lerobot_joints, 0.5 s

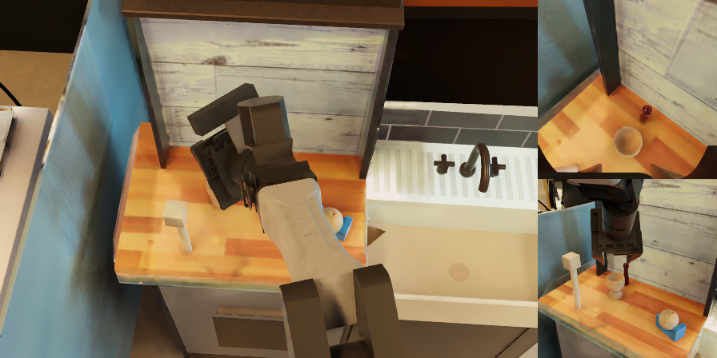R joints 16 88 54 -11 -17 -16, 360 142 127, 56 47 -68, 64 -77 -1, 52. Camera -128 63 1017, 48 3 -88, 5 -100 0
{"j1.pos": 15.9, "j2.pos": 88.0, "j3.pos": 53.9, "j4.pos": -11.5, "j5.pos": -17.2, "j6.pos": -16.3, "grip.pos": 70}

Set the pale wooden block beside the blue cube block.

{"j1.pos": 15.2, "j2.pos": 88.6, "j3.pos": 69.4, "j4.pos": -44.8, "j5.pos": -39.5, "j6.pos": -54.1, "grip.pos": 75}
